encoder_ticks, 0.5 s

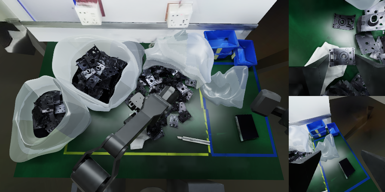R joints -25 69 79 -49 -1 0, 312 -374 302, 70 -31 -64, -41 -91 -1, 86. L joints -39 121 89 -57 -22 -81, 351 29 32, 25 28 -93, 68 -73 -3, 49. Camera 153 15 761, 35 0 -94, 1 -100 0
1764,2839,2946,1486,2037,2044,86,1607,3420,3058,1402,1801,1125,49

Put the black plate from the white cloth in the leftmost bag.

1764,2839,2946,1486,2037,2044,86,1611,3198,3055,1320,1898,1190,41
